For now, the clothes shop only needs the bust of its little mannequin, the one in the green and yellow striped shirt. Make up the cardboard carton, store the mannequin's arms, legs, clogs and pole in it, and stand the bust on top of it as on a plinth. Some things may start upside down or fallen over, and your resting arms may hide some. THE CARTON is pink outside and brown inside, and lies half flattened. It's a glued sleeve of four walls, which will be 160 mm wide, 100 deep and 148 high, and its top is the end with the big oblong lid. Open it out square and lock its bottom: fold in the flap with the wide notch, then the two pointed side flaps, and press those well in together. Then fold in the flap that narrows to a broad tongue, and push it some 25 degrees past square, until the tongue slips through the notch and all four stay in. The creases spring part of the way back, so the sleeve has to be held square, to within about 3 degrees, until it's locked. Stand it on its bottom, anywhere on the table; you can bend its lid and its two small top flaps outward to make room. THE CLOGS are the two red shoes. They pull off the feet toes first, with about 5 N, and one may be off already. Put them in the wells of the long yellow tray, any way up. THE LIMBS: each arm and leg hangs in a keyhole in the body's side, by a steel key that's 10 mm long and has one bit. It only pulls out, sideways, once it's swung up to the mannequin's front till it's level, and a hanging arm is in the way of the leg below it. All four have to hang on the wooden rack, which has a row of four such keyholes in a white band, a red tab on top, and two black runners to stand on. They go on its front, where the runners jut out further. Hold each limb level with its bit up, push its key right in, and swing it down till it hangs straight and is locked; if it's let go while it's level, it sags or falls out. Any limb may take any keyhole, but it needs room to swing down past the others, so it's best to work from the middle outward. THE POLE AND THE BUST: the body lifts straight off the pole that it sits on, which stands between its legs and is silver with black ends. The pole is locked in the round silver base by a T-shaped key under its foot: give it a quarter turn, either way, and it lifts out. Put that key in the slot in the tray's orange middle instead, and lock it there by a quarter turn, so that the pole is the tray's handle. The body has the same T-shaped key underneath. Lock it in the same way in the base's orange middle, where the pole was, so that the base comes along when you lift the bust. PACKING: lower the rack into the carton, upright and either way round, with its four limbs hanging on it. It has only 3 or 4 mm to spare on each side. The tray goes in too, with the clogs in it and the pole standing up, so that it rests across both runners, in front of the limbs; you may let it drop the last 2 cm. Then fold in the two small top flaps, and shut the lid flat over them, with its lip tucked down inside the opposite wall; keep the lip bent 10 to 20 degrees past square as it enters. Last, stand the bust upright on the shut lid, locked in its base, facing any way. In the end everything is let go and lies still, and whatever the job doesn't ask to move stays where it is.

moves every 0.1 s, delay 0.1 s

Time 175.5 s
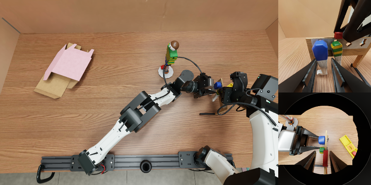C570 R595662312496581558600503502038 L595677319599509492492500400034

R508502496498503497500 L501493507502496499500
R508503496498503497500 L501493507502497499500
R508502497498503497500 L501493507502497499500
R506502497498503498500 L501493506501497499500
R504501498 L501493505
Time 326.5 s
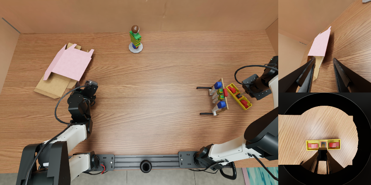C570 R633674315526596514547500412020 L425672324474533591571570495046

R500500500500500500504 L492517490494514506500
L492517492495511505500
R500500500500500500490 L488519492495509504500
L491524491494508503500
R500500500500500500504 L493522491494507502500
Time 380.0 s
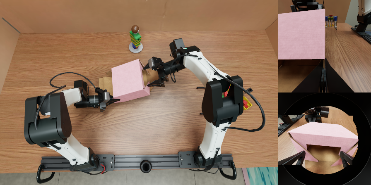C570 R507666331413547485483500598094 L476680308596525515515501401003

R513509510500503498500 L496508499497499505498
R513509510500503498500 L496508499497499505498
R512509509500502498500 L496508499496499505498
R509508507500502497500 L496507498496499504498
R506507506501501497500 L496506498496499504498
R502502504 L497506498497499503498
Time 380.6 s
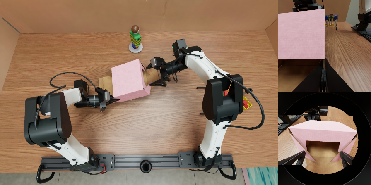C570 R511669333413548486485502599094 L475681308595526515515502401003

R499496503 L497505498497500503498
R499495502 L498504498498500502498
R499496501 L499503499
R499497500 L499502501
R499497500
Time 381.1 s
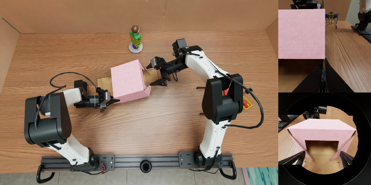C570 R511669334414549486485501599094 L475682307595529514515499401003

R499498499
R499498499
R499498499
R499498499
R499498499
R499498499
R499498499
hold
R501503496499500500500
R502507492498501500500
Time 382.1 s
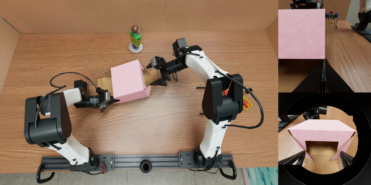C570 R511668334413548486485501599094 L475682307595529514515499401003

R503509492
R503507492
R503507495498501501500
R504511495497501501500
R504513495497501501500
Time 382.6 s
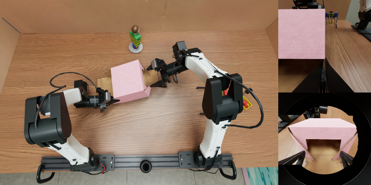C570 R511671332413547486485502599094 L475682307594530514515500401003

R504514496497501501500
R504515496497500501500
R504516496497500501500
R500516495496500501500
R497516493495500500500
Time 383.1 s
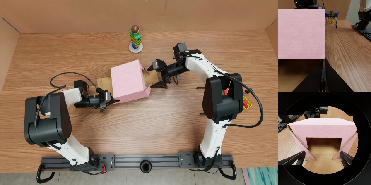C570 R512672332412544486485502599094 L475682307594530514515500401003

R495514492495500499500
R495512492496500499500
R497508497497501499500
R498503502499501499500
R498502501
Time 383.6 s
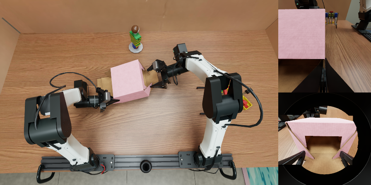C570 R512673333411544487486501599094 L475682307594529515515500401003

R498502501
R498503501499500499488
R498503501499500499488
R498503500499500499493
R498503500499500499495
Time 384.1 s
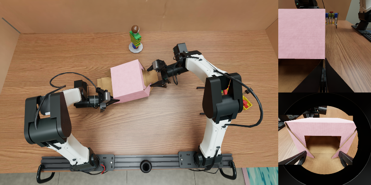C570 R511673333411544487486500599087 L475682307594529515515500401002

R498503500499500499495
R498503500499500499495
R499503500499500499505
R499502499
R499502500
R499502500
R499502500
R499502499
R499502499
R499501499
R499501499
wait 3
R499496500501501494500
R499490502504501489500
R499490501504501485500
R500489501504502484500
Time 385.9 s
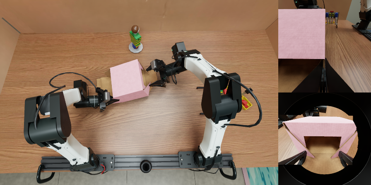C570 R510673334415550487485500599087 L474682308594529515516500401002

R500490500505502484500
R500490500505502485500
R501490500505502485500
R501490500505502485500
R501490500505502486500
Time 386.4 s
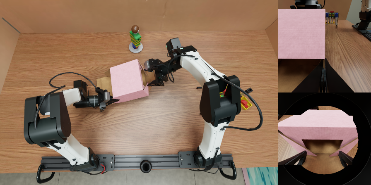C570 R508673333426566489485500599087 L474682308594529515516500401003

R502490500505502486500
R502493500504502486500
R502496500503502485500
R503500500502502486500
R503503500501502488500
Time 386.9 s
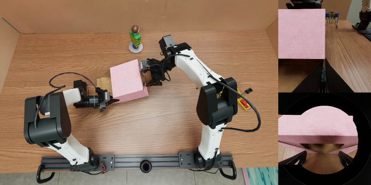C570 R506673333439579491485500599087 L474682308594529515516500401003

R504505501500502490500
R504506501500501492500
R502505500500501493500
R500504499500501493500
R500503498500501493500
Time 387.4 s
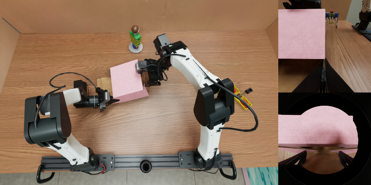C570 R506673333447585492486500599087 L475682308594529515516500401002

R500503499500501495500
R501502499
R501502499
R502502499
R502502499
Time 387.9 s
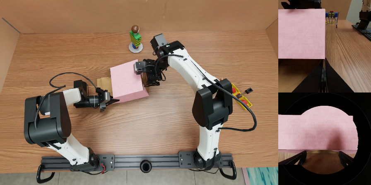C570 R505674333451587493486500599087 L475682308594530515516500401002

R502501499
R502501499
R501501499
R501501499
R501501499499501500514
R502501500499501500508
R501501499499500501505
R499500498500498502500
R499500498500497502500
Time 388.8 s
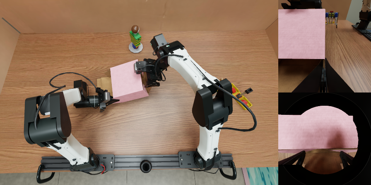C570 R506674333452588494489501599093 L475682308594530515516500401002

R499500498500497502500
R499500499500497502500
R499500499500498502500
R500495500501498502500
R502490501502498502500
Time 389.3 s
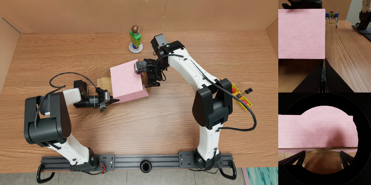C570 R506674333451587493488501599093 L475682308594529515516500401002

R504482502504498502500
R506473505506499503500
R507466506507499503500
R507459506507500503500
R507453507507500504500 L498501500
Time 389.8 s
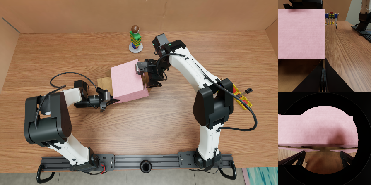C570 R508672331451587490485503599094 L475681308595528515515499401003

R508449507508500504500 L497503500
R509449508508501505500 L497503500
R510451508509501505500 L497503500
R517460506508501509460 L498503500
R524469504507501513460 L498503500
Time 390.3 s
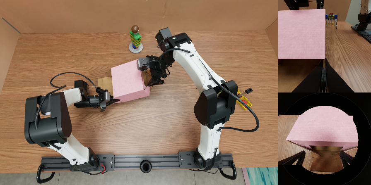C570 R509663331447584487484505599073 L475681308595528515515500401003

R531476500506501517460 L498503500
R532481498505500520460 L498502500
R528485497506500522460 L498502500
R523486497507500522477 L498502500
R516484497508500516500
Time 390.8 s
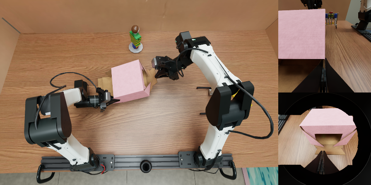C570 R521664329428568486487507599000 L475682307595529514515501401003

R510485498508505515500
R507487498508508514500
R507486497504509511500
R506487499502508507500
R505488502502508504500
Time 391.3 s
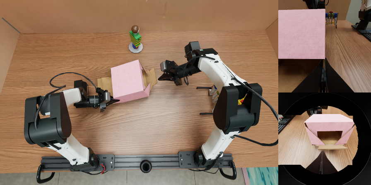C570 R523666327417555493492501600000 L475682307594529515515501401003

R505491502502508503500
R506492503501508503500
R506492503501508502500
R506492503501507502500
R506489503502506501500
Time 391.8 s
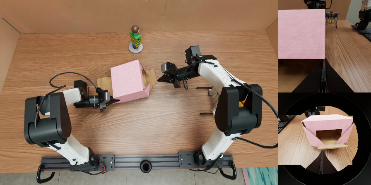C570 R522669327414550497498503600000 L475682307594529515515501401003

R506486504503505500500
R507484504504504499500
R507484504504504499500
R507485505505503499500
R507485504504503499500
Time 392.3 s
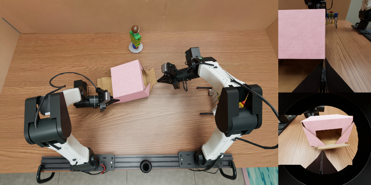C570 R522669327413549498500504600000 L475682308594530515515501401003

R506488504504503498500
R504493503503502498500
R502499502
R502504501
R501504500
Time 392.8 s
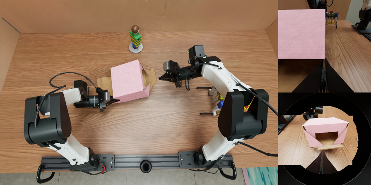C570 R523665328413550502502500600000 L475682308594530515515501401003

R501503500
R501502500
hold
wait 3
R501505501500498492500
R504510503500496484500
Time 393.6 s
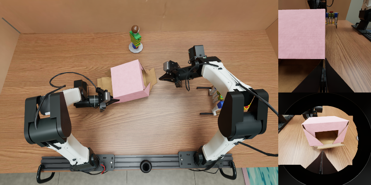C570 R524666328415552502503501600000 L475682308594529515515501401003

R505512507502494478500
R506514511505493475500
R501521508503492473500
R499523507502492471500
R494522506502492471500
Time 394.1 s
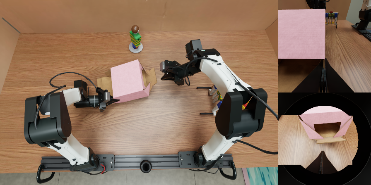C570 R526669329433574497497501600000 L475682308594529515515500401003

R490521505502493471500
R485517505503495478500
R482514507503498485500
R481511506501500491500
R479508505500501495500
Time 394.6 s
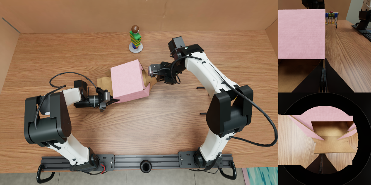C570 R521673329455589496490499600000 L475682308594529515516500401003

R473506502
R468505499 L502499499
R465505492497498505500 L502499499
R466505487495497509500 L503499499
R472506485493498510500 L503499499
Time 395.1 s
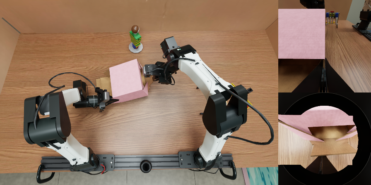C570 R515673330456590499492496600000 L474682308594530516517500401003

R477500486493498515500 L503499499
R479492490495498521500 L503499499
R479488491496498524500 L502499499
R479485491496498525500 L502499499
R479483491496498523500 L502499499
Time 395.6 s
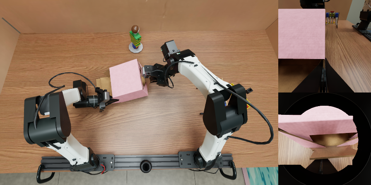C570 R512675328441580497493499600000 L474682308594530516517499401003

R481483491497497518500 L502499499
R481483491498497513500 L502499499
R481483491498496511500 L502499499
R481483491499496510500 L502499499
R481483491499496510500
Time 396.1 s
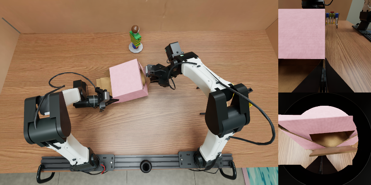C570 R512675328435576497495500600000 L474682308594529516517499401003

R481483491499496509500
R482484492499496509500
R483485492500496508500
R483485492500496508500
R483485492500496508500
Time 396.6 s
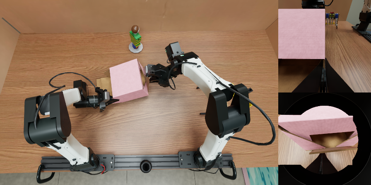C570 R512675328434575496495501600000 L474682308595529515517499401002

R483485493500496508500
R484487493500496507500
R487489494499496506500 L499502499
R492492496499498504500 L498502500
R498497500 L498501501
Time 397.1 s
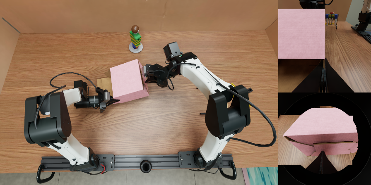C570 R507671326428569493491501600000 L475682307595528515516498401002

R502501503 L498500502
R503503503 L497500501
R503503504 L498500501
R503503503 L498500502
R503503504 L498500502
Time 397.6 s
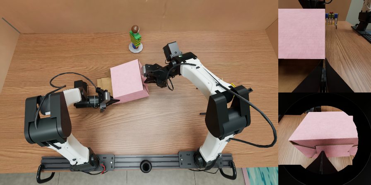C570 R506670326428569493491501600000 L475682307595529515516499401002

R503503504 L498500501
R503504503 L498500501
R503505503 L498499501
R503506502 L498499502
R503505502 L498499502
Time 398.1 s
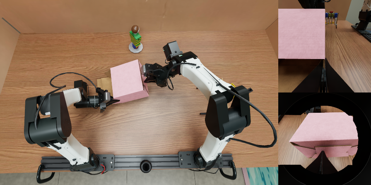C570 R506669326428569493491500600000 L475682307594530515515499401002

R503505502 L499499502
R503505502 L499499502
R501505501500499506500 L499499501
R500504499499498515500 L499499501
R498511496495499519500 L499499501
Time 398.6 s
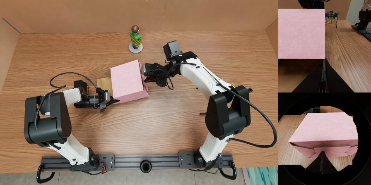C570 R506669328425566495491497600000 L475682307594530515515500401002

R496519489489499521500 L499499501
R490519486489498517500 L503493502503501497498
R485516481489497513500 L507487503505502495498
R482516479490497509500 L508485504507502495498
R480517478490496508500 L510482504508503494498
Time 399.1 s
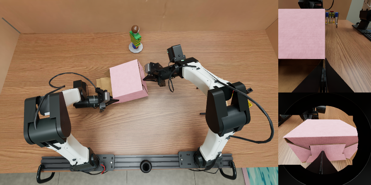C570 R504671329413549496493496600000 L474682308594530516516500401002

R477517477490496507500 L512479504509504493498
R476517475490495506500 L513477504510504492498
R478516474490495505500 L514477505510504492498
R480512475491494505500 L514479502508504491498
R482508475492494505500 L514482500506504491498
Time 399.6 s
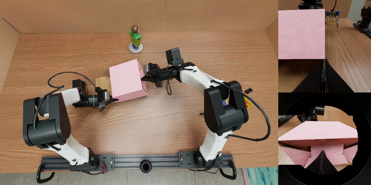C570 R500672330410544497494496600000 L474682308593532516516502401003

R486504478493495505500 L513485499504503491498
R490504481494497504500 L512488498502503491498
R491504482495497504500 L511489497501503491498
R492505482495497502500 L511489498502503491498
R493505483495497501500 L511489498502502492498
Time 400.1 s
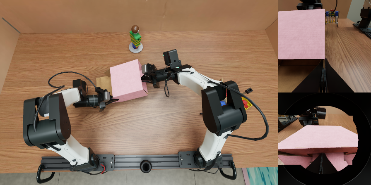C570 R498671328408539495493497600000 L474682308594531516516502401003

R494505484496497500500 L511490499503502492498
R494505484497497501500 L511490498502502492498
R494505484497497501500 L511489498501502492498
R494506483497497500500 L511489497501502492498
R494505483497496500500 L511489497501503492498
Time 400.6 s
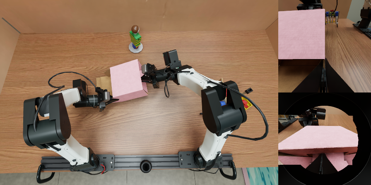C570 R497671328408538495494498600000 L474682308594531516516502401003

R495503485498497500500 L509490498501502492498
R497502489498497500500 L506491500502501493498
R498502490 L504494501502501495498
R499502493 L502496500501500497498
R500502495
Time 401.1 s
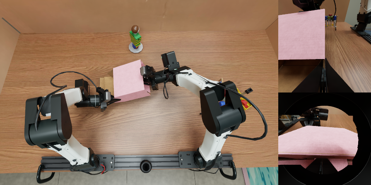C570 R496672326408538492491500600000 L477679308596526514514503401003

R501502496
R501502496
R501502498
R501501500
R501502500
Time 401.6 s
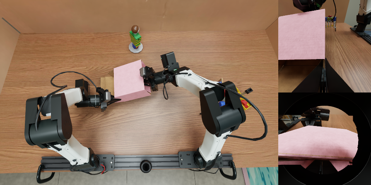C570 R496672325408537491490500599000 L477679307596525514514503401002

R501501500
R501501501
R501501501
R501501502
R501501502
R501501502
R501501502
R501501502
R501501501 L495507499496498502498
R501501502 L491514498493497504498
R501501502 L491517495491497505498
R501501502 L490520493489497506498
